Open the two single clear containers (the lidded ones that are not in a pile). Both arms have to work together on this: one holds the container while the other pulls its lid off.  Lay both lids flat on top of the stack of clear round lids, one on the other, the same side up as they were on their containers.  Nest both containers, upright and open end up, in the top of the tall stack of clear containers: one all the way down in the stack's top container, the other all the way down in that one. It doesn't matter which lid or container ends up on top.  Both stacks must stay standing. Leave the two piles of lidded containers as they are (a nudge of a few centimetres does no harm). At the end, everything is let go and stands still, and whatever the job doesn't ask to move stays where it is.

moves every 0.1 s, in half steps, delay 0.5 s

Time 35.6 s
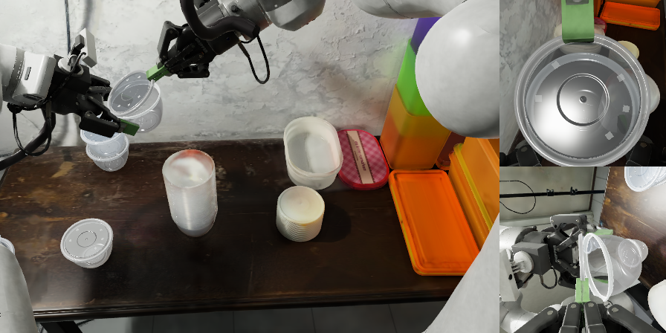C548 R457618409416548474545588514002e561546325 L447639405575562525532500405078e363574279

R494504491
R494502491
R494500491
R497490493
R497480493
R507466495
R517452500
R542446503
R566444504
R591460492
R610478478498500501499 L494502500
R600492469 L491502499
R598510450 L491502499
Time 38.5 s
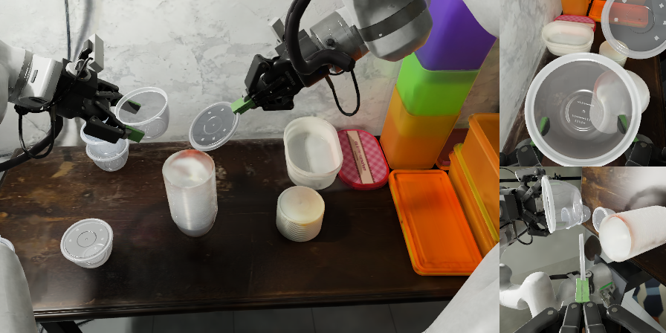C548 R497626394417549475548587511001e584542308 L451641401576563518524498403078e363574282

R582560480506502504499 L545508473505536496490
R567546484506500504499 L536504481505528496490
R568550486505500502499 L536504483505528496490
R567556490 L536506481506528498490
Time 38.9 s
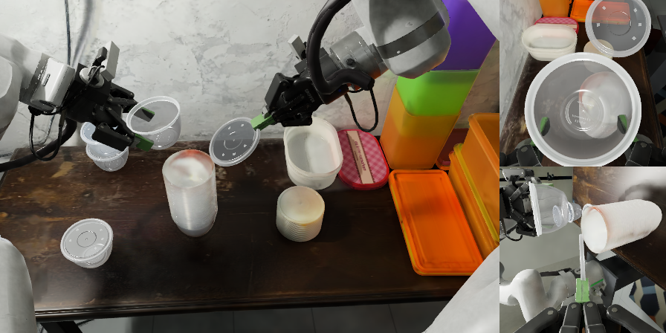C548 R506633391417549476548587510001e586542307 L457643397577563508511498401078e362575287

R576568491 L541508477506532498490
R562556493 L533504485506526498490
R563562496501500504499 L526502490505522496490
R563564496 L519502493505518496490
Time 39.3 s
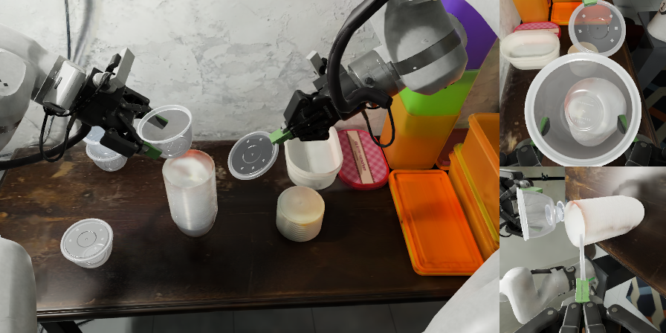C548 R514640390416550477549587510001e587542307 L463644393578562497498498400078e361575292

R570572498502500506499 L517502493505518496490
R558556499 L513500495505514496490
R555560504 L510498498505512496490
R549558510502500506499 L505498502506508498490
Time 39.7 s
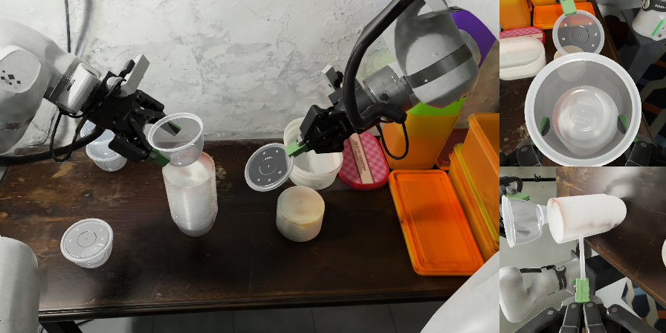C548 R522649390417551479550586511001e586542310 L468646390577562489487498401078e361576296

R547560516503500507499 L503498503506506498490
R543550517503500507499 L503498503505506496490
R535546518501500508499 L503498503505506496490
R529540519501500508499 L503496503503506497490
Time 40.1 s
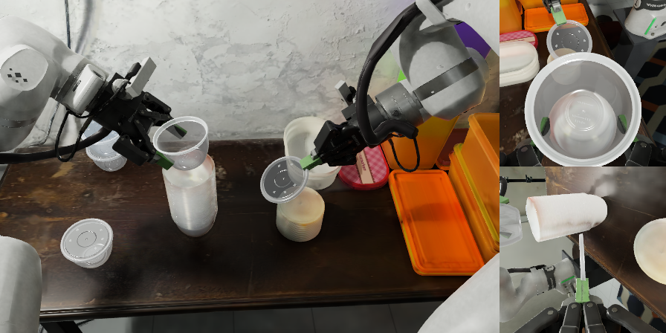C548 R530658390417552479551585511001e583543316 L469646389577562485483498402078e361576299

R524534518503500507499 L503496503
R522528517503500507499 L503496501
R520522513503500507499
R518516512503502507499
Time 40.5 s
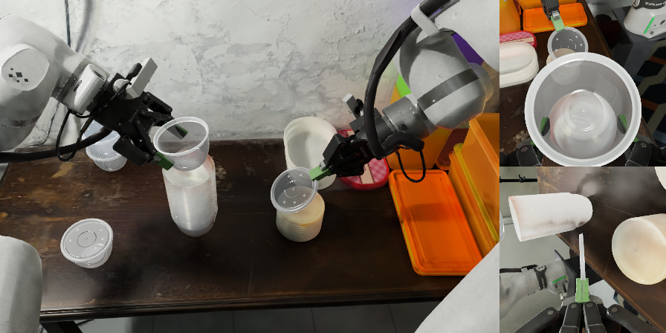C548 R534666390417552479551585510001e578544323 L469646389577562485481499402078e360577299

R517510510504502509499
R514510509504502509499
R512510508504502509499
R512510508504500509499
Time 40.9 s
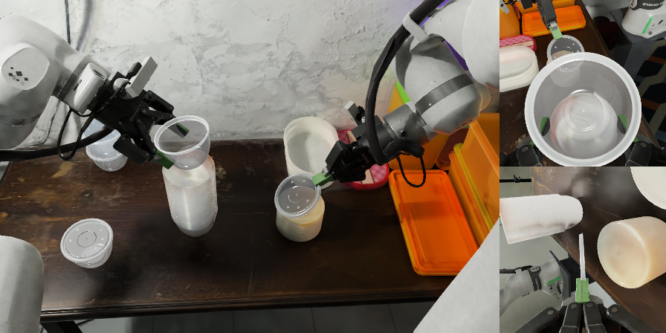C548 R536672392418553479552585510001e574546329 L470646389577561484479500402078e359578300

R511506506504500509499
R509502507504500509499
R509498507504502509499
R509496507504502509499
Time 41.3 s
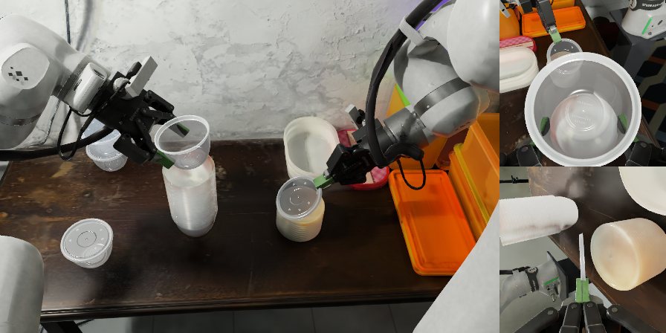C548 R537674392418553479552585510001e573547332 L470646389577561484479500402078e359579301

R509494507504502509499
R509494505504502509499
R509496505503502507499
R506498504
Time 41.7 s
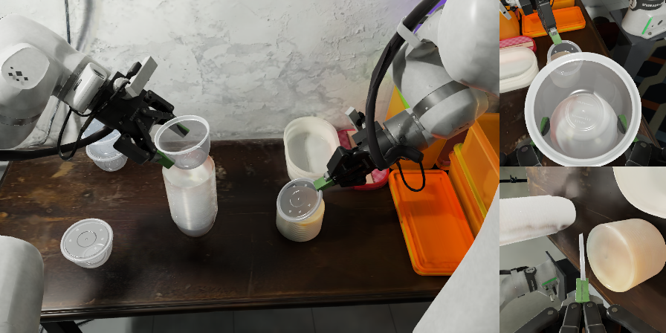C548 R537676392418553479552585510001e572548333 L470646389577561484479500402078e359579301

hold
hold
R496500500
hold
